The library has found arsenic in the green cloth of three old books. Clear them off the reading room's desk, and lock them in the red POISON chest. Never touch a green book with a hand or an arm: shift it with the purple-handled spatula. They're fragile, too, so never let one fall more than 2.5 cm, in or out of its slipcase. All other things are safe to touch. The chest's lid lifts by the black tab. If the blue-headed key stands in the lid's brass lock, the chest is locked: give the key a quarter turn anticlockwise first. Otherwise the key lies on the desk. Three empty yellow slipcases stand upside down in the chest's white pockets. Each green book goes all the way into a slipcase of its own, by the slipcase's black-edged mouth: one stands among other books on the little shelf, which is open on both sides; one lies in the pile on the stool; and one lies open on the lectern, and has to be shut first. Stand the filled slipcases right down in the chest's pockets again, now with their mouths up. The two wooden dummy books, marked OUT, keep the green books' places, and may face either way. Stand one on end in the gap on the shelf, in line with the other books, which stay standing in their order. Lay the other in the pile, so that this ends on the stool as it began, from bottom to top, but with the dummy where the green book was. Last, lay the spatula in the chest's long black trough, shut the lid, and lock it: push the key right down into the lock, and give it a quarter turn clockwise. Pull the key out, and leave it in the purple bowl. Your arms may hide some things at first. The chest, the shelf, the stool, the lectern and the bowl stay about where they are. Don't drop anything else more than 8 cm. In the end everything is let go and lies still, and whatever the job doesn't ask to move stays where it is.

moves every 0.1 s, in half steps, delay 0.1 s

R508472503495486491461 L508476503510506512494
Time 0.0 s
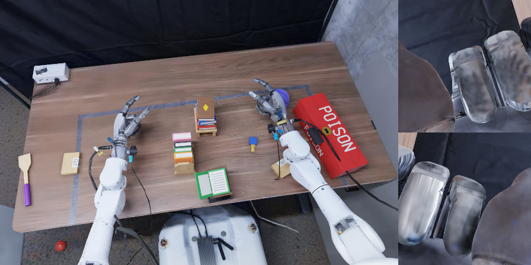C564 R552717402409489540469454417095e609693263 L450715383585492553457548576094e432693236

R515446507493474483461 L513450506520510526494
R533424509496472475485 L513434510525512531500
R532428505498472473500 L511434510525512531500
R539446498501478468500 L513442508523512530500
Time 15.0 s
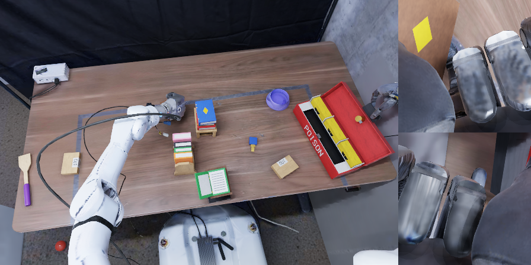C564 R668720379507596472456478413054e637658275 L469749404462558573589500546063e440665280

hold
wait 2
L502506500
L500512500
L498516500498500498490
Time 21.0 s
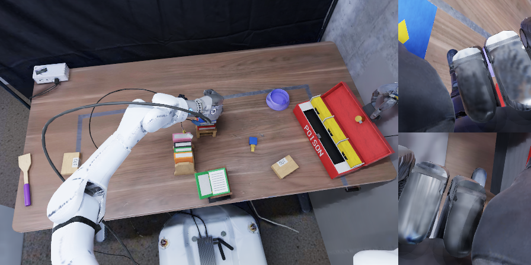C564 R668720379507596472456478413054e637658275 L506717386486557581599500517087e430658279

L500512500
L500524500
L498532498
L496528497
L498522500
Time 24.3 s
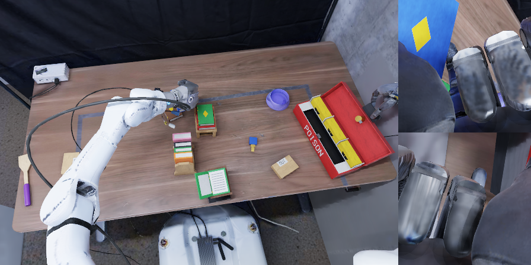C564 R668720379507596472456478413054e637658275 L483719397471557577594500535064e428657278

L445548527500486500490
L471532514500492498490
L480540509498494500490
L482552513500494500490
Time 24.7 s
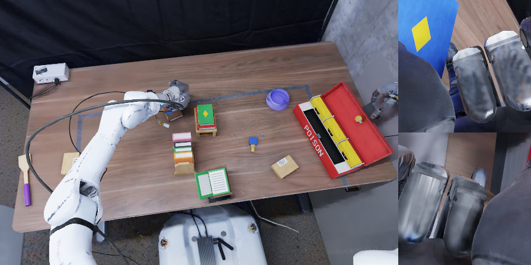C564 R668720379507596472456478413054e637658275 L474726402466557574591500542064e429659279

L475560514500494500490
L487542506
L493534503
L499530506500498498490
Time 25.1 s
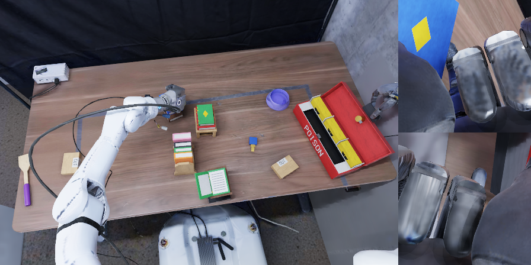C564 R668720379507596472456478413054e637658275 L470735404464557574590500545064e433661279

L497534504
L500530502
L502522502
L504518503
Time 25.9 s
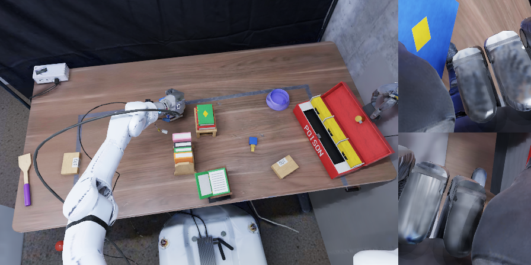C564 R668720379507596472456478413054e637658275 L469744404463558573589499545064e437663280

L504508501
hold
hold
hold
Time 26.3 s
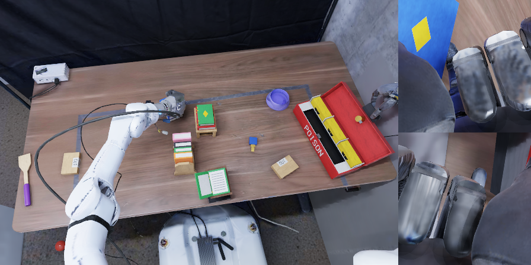C564 R668720379507596472456478413054e637658275 L469745404463558573589499545064e438663281

R512478504505500485500 L502498502500500500523
R523454508509500469500 L502498500500500500523
R516446511514504464500 L502494500500500500518
R506454513516506466500 L500488500
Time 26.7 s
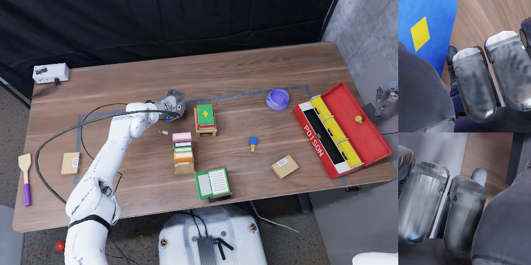C564 R671714381520595476452488413054e639659271 L470745404463558573589499545080e437663281

R493468519517510468500 L494470497500496500500
R488472522521512469500 L488452496502494498500
R476478524521512471500e493520491 L474452486503488492500
R472482524521514473500e490520500 L454466472502480486500
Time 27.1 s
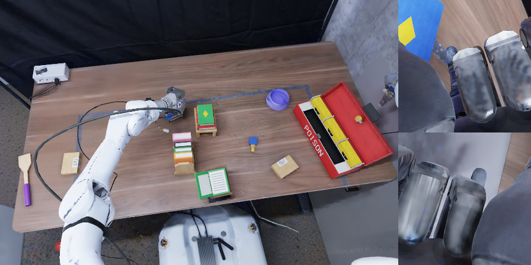C564 R671705386541590488443515419054e638663267 L469737403462558572587497549081e432664277

R470484521520512475500 L436486457503474484500
R464486522520512477500 L429500450503470482500
R471494514514508486500 L446508459502478488500
R465494515514508486500 L446512457502478488500
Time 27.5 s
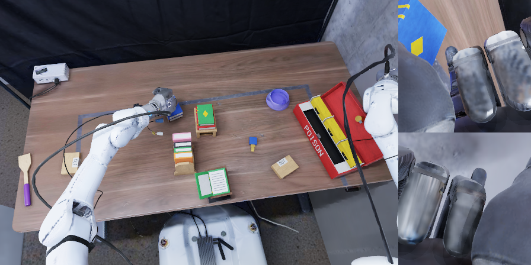C564 R667702389554584495441534427054e635668268 L460734398457560567577487562081e423668267

R469484515521512481500 L445504454503472482500
R465496515514508488500 L452506462502478486500
R458502511514510490500 L450512457502480488500
R453490513523514485500 L447506453503474484500
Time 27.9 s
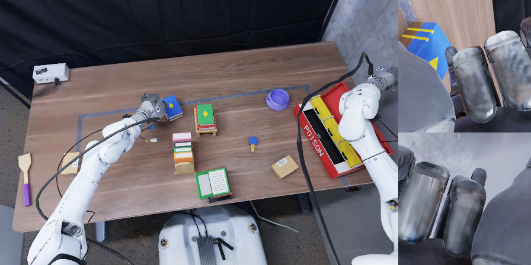C564 R662699391562578500440548437054e629673272 L451734391453563562565478573081e417672256

R453500513518508491500 L454506462502478488500
R448510510515508494500 L456512460502480490500
R440506508521514495500 L454506458504476487500
R434514509518510499500 L454506462502478486500
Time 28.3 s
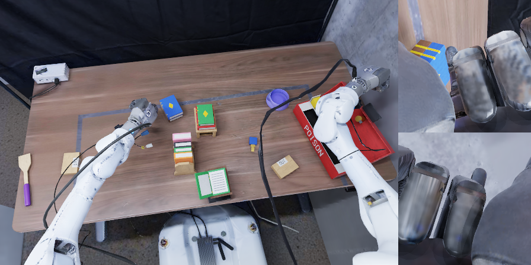C564 R651698393568573507438563452054e618679278 L441733384449566555548468582081e414675245

R438522506513508506500 L456512460502480488500
R440524504513510510500 L456508460504478488500
R432528505512510512500e412532516 L454508460504476487500e487500453
R436536506509508520500e413528510 L453512456503474484500e488500451
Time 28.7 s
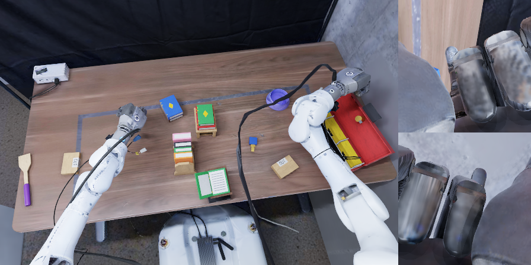C564 R638702395566575510433564462054e605684282 L432733378448569549531462587081e412677236

R447548501505510531500 L445510452502472486500
R470536499502508525500 L458508461502480488500
R475532506498506526500 L458510459504478487500
R476542508495506532500e454502509 L447508455507472485500
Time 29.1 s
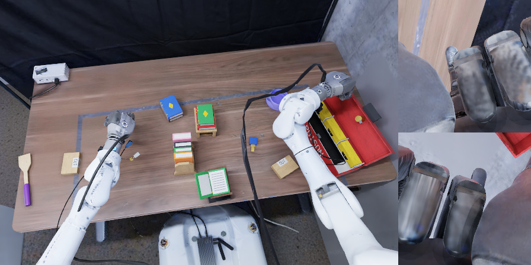C564 R629711395551586508420550466054e593687284 L423733371447573543512457589081e411678228

R483528507498504524500e457506503 L461510463502478488500
R491532505496504526500 L462514461502478488500
R499542506493506531500 L452506460507472485500
R497528508494504523500 L463508466504480487500
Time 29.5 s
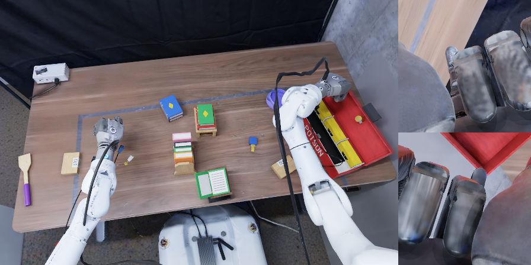C564 R625719397532595503411532466054e588686287 L412733364446576536491452588081e412680221

R500524510492504523500 L468514462502480486500
R500538514489504531500e488478526 L454508460507472483500
R504526511492504521500e487484520 L463508468506478489500
R508524511492504523500 L465514466504480487500
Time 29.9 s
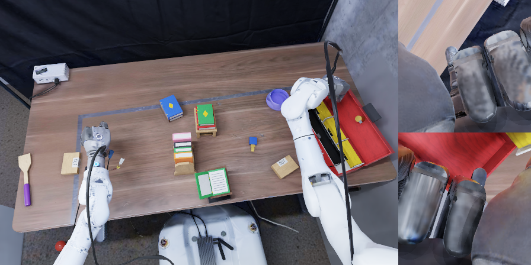C564 R625725399517599497407515467054e586682291 L404735358448580531474451583081e414682215

R508538513489504531500 L456510460507474483500
R511524510492504521500 L462504470506478489500
R510504504497502508500 L467510468504478487500
R504498503 L455510464507472483500
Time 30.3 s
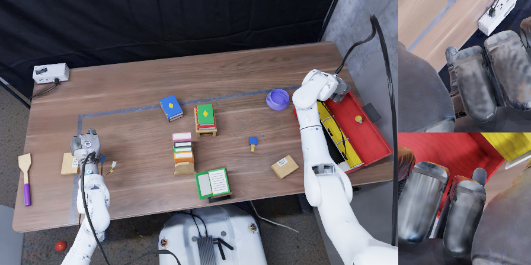C564 R625730401503600492405501468054e586678295 L397736352450583527459451577081e416684212

R504500501 L462506471506480487500
R504498499 L464510470506480487500
R504498499 L449510463507472483500
L462508471506478487500
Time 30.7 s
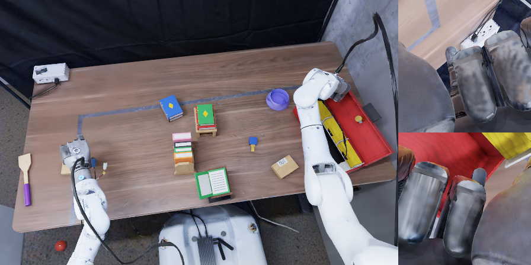C564 R625730401503600492405500467054e586677296 L389737346455586523442452566081e419686209

L462510471506478487500
L451512464509472483500
L460508471506478487500
L462510471506478487500
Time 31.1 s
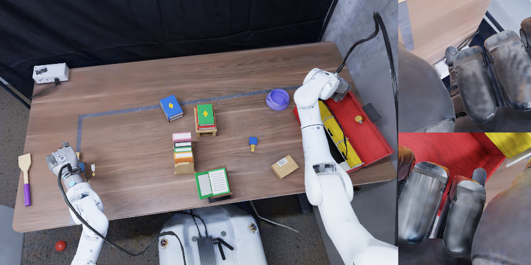C564 R626729401503600492405500467054e586677296 L379738340460589520427455551081e423690207

L451512466507472483500
Re488502498 L460510473506478487500
Re488502498 L462508473506478487500
R496504501 L450508470509472483500
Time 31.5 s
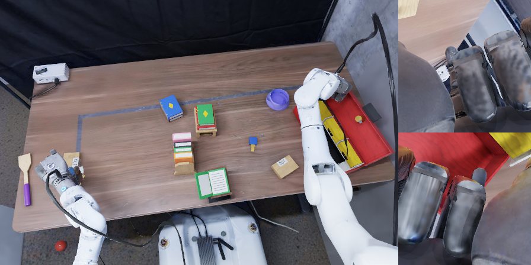C564 R626730401503600491405500468054e586678295 L372740334465592518416461537081e427692207

L459506477506478487500
L461508477508478487500
L450510470511472484500
L435512461511466480500
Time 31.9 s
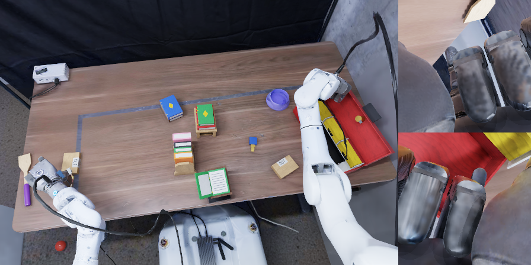C564 R626730401503600491405500468054e585678295 L364742329471594518408467522081e429694209

L435510463514464478500
L435508465514464478500
L436510467514466478500e503502533
L462504484508480487500e496498522
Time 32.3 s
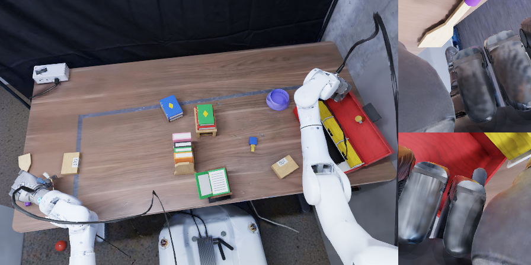C564 R626730401503600492405500468054e585678295 L350745320482596520402483494081e432696214

L464500486508482491500
L462502484508480489500
L459506479508478487500
L477502490506488491500
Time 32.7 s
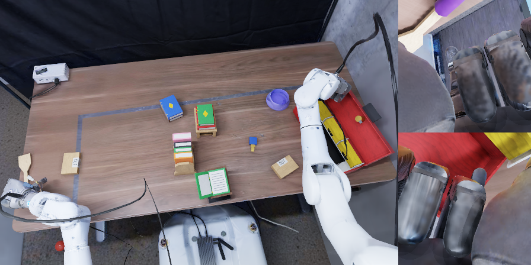C564 R626730401503600491405500468054e585678295 L343746317485596523402490481081e432696218

Re488504498 L483502493505490493500
Re488504498 L481504491505488493500
L479504491505488493500
L483502493503492494500
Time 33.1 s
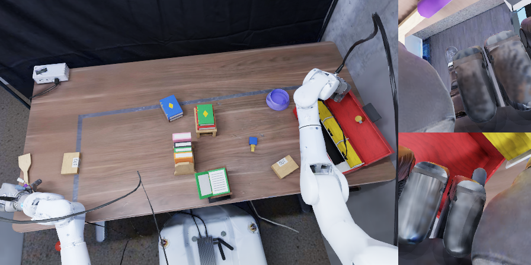C564 R625730401502600491405500468054e584678295 L340746315488596525404495474081e432696221

L485500493503492494500
L485502493503492494500
L485500495505492495500
L487502494505494495500
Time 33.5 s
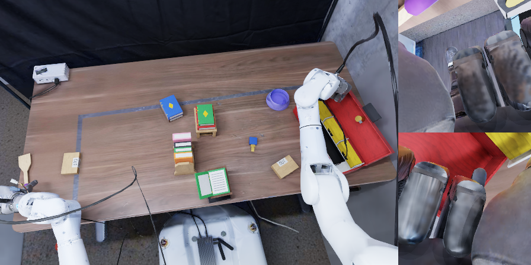C564 R626730401503600491405500468054e584678295 L337747314490596526405499469081e432695223

L490500496
L496500499e509504510
Le509504510
L502502502
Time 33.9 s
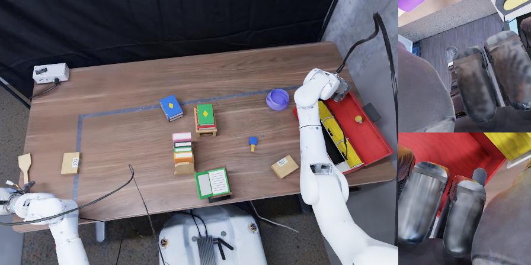C564 R626730401503600491405500468054e584678295 L335747313490596527405500468081e432696224

hold
hold
hold
hold
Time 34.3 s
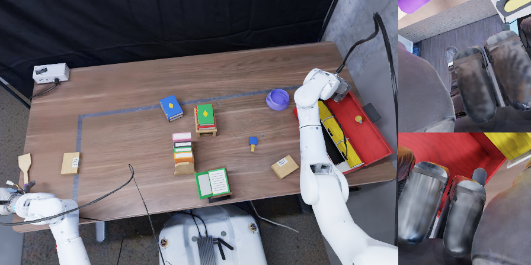C564 R626730401503600491405500468054e584678295 L336747313491596527405500468081e433696225

R500512498 L500522500498500500460
R500524498 L500538502498498500460
R499532496 L504544501500498498482
R499530494 L506536503
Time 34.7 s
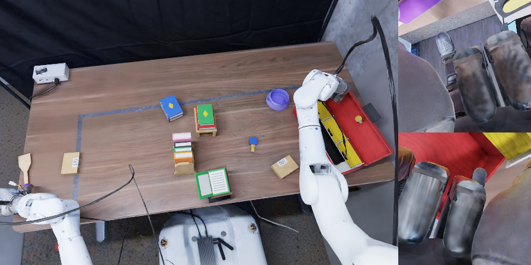C564 R626732401503600492405500467054e583678295 L335752313491596526406500467040e434696226

R499522494 L504528501
R501522494 L504516501
R501522496 L502506502
R499522494 L500500502
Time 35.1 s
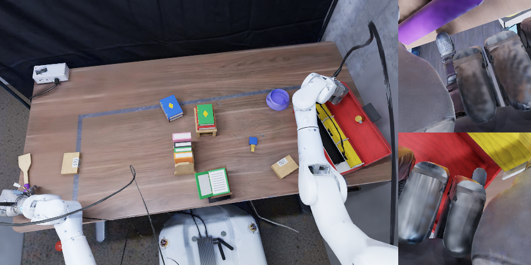C564 R626735401503600492405501467054e583678295 L336755313491596526406500467040e435697227

R499520496
R501520496
R501522496
R499514496
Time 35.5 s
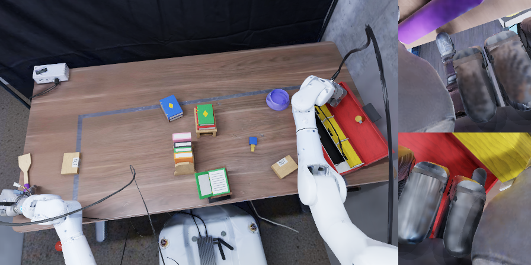C564 R626739401503600492405501467054e582678295 L336755313491596527406500467040e435697227

R499506496
hold
R500504498
R500504498
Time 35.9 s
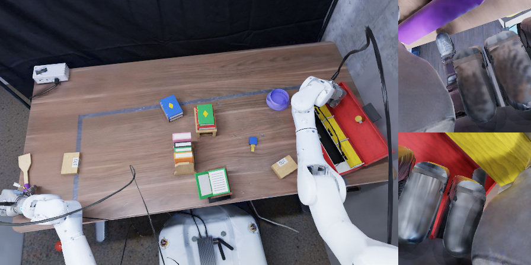C564 R626739401503600492405500467054e582678295 L336755313491596527406500467040e435697227

R501504496
hold
hold
R500502500500502500460 L500500500500500502460
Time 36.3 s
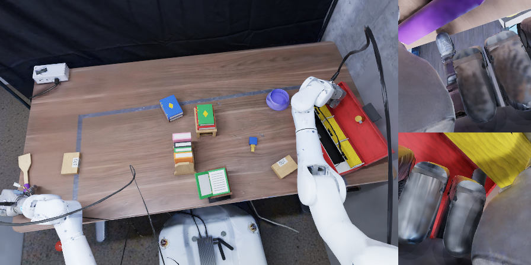C564 R626739401503600492405500467054e582678295 L336755314491596527406500467040e436697227

R500502500500502500460 L500502500500500502460
R500500502500500500470 L502502500500500500488
R500500500500500500476 L502502498498500500488
R500494502500500500476 L502494498498500500488
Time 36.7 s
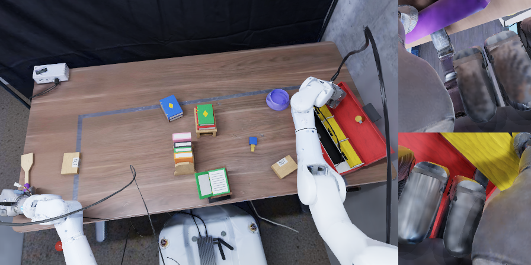C564 R626740401503600491405500468028e582678295 L336755314490596527406500467015e436697227

R502488502500500500476 L500486500
R502476502 L498466500
R501464504 L496444499
R503456507 L494456501
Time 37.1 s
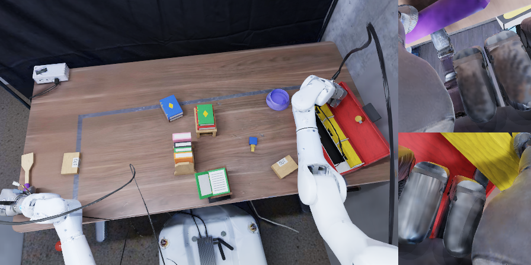C564 R626737400502600491405499468028e582678295 L337752313492596526406501467015e435696227

R503454507 L494478501
R503448505 L496496499
R503444505 L498496500
R501440504503498496490 L498496500
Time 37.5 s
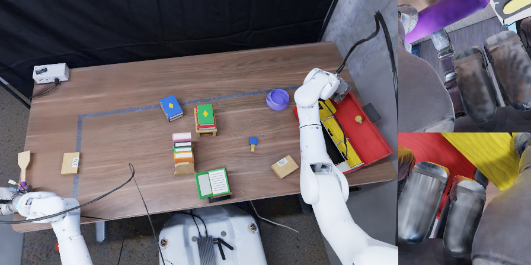C564 R626728401502600491405499468028e584678296 L336749314491596526406500467015e434696226

R498436502503498492490 L498496500
R488440496507500485490 L496496499
R479448492509502479490 L498496500
R466468482514504488490
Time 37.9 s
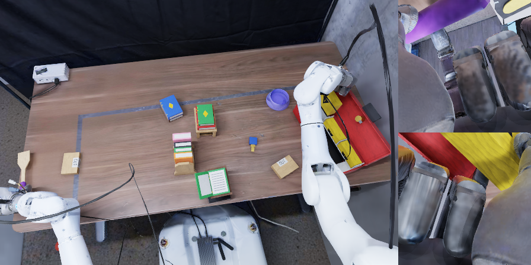C564 R625716400509599494405507469028e584679295 L336748314491596526406500467015e433696226

R457480477519504497490e459538463
R458492469520508511490e453542456
R457502463522510526490
R468504458523512530490
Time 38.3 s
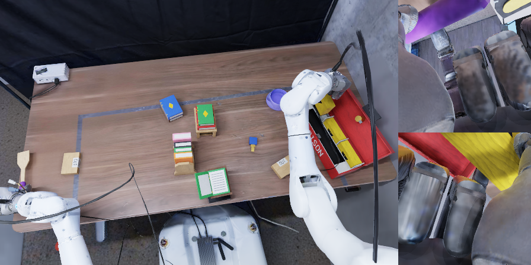C564 R615712395505599509404507475028e576686286 L336748314491596526406500467015e434696226

R464506458525508531490e457538442 Le510504504
R458510457523506530490e452538435 Le512506504
R461516453523504532490 L504504503
R464518449521502532490 L502504502
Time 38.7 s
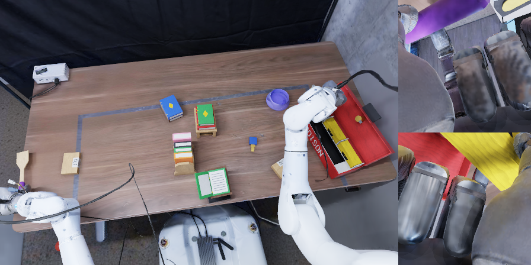C564 R607713389486596524403491478028e570692277 L336748313490596526406499467015e434696226

R462520447521498532490
R460522445519494533490
R461526441517494533490
R463530441513490531490e525530411
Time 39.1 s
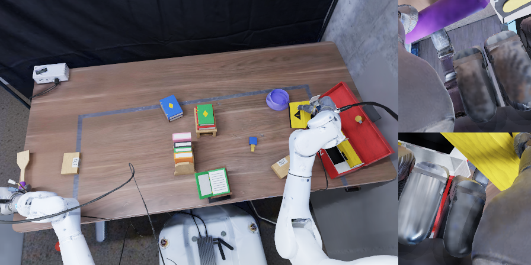C564 R597717378460583538409469471028e569699260 L336748314491596526406500467015e435696227

R461532441511488530490e537528411
R484522459506492515490
R481522458501490516490
R469522454504486525490
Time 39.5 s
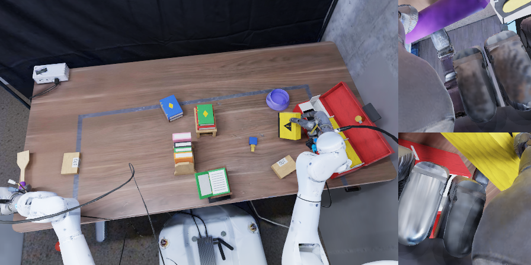C564 R589721370443573538419456461028e573703246 L336748314491596526406500467015e435696227

R480522460501490518490e528508450
R484524459499490518490e540506454
R469522454498482522490
R480522462497488516490
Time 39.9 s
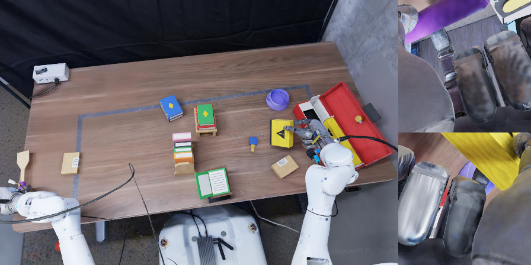C564 R581724362427561531433444451028e577704238 L336748314491596526406500467015e435696227

R484522461495488517490
R465520454492482525490e537500470
R481518467493488515490e542500477
R485520465492488513490
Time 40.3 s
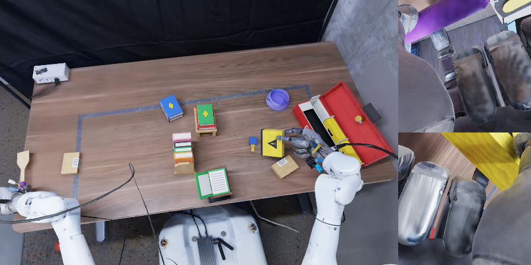C564 R576727355417552522445435448028e580705233 L336748314491596526406500467015e435696227

R467518456488480522490
R462518449483478528490e550496492
R467516452482480525490e562494494
R468516450480480523490
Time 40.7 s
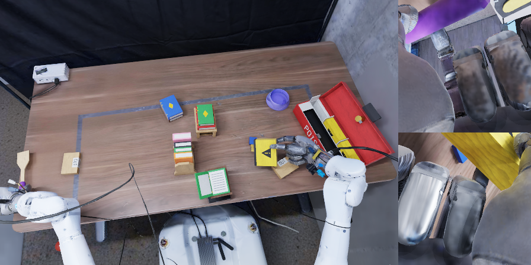C564 R567729346407536504467421448028e589704231 L336748314491596526406500467015e435696227

R463512451478478523490
R463506455476480522490e555490513
R462502459476480522490e560486516
R462504457476480520490
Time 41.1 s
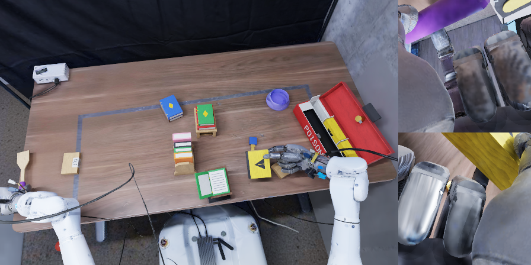C564 R560729337403521487487411456028e597703232 L336748314491596526406500467015e435696227

R463502464479484519490
R473500477486490512490e534488514
R474500486491494507490e536488506 Le510504502
R478506486491496503490 Le510504502
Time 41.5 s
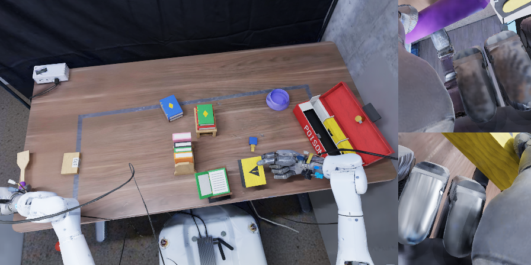C564 R553729331403507476501406467028e604701235 L335748313490596526406499467015e435697227

R476504486493496503490
R481502491
R483500493498498502490e524490500
R485500493497498504490e532488501
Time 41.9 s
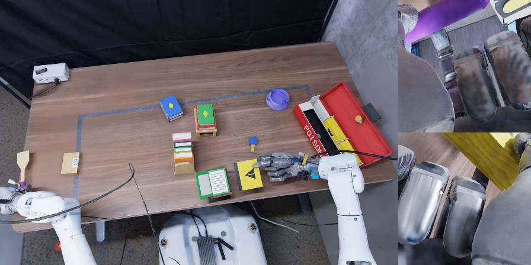C564 R548728329404503474505405470028e607700235 L336748314491596526406500467015e436697227

R491506490
R489506492496498499490
R487504494496498501490
R492502497e517492505
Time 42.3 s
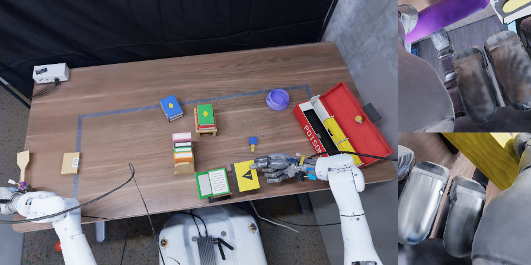C564 R546729327404503472505404471028e610699235 L336748314491596526406500467015e436697227

Re518492503
R504506499
R502504498
R502504500
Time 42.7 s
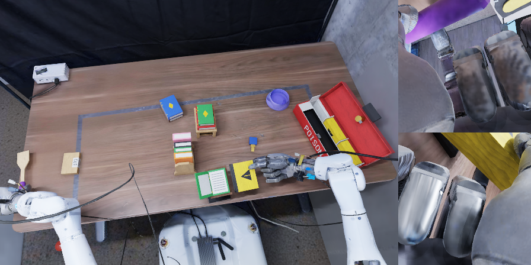C564 R546729327404502472506404472028e611698236 L336748314491596526406500467015e436697227

R502504500
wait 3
L497496495500502502490e500500490
L486486486499506508490e494500475
L472470471497510516490e486498451
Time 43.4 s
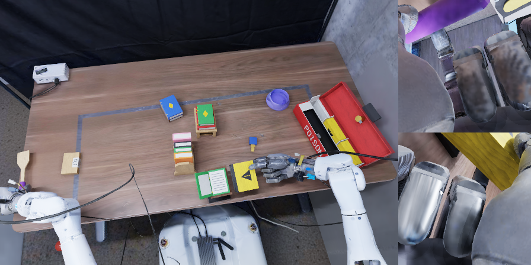C564 R546729327404502472506404472028e612698236 L336748313490596526405499468015e435697226

L460452459494516525490e475492427
L461436455491522531490e469484406
L472424459488530537490e463474391
L494414473486540538490e461460380
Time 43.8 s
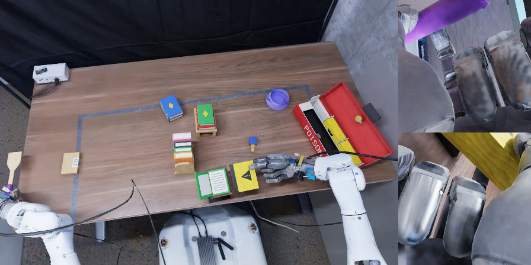C564 R546729327404502472506404472028e612698236 L329738308477594525404482480015e431695212

L526414492483548540490e457446377
L565420511484556538490e455430379
L613438531483566532490e454414385
L662460541482572525490e454402399
